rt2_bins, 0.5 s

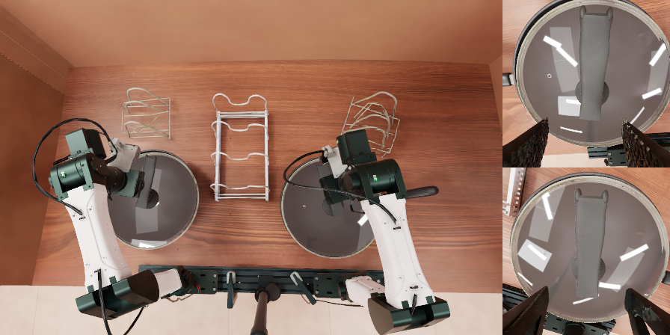R 275 -186 235, 8 5 -100, 36 -93 -1, 62. L 276 364 240, 8 4 -100, -16 -99 -6, 61. Camera 151 0 1019, 22 5 -98, 2 -100 -5

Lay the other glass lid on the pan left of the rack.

1 128 128 128 128 128 128 80 128 128 128 128 128 128 83
